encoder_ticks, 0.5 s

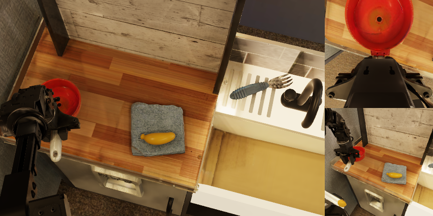R joints 29 -1 41 3 51 8, 209 116 216, 0 0 -100, 34 -94 0, 20. Camera 16 -135 999, 34 9 -93, 26 -96 0
2383,2035,2519,2085,2625,2136,20

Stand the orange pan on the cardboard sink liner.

2320,2019,2541,2081,2615,2168,0
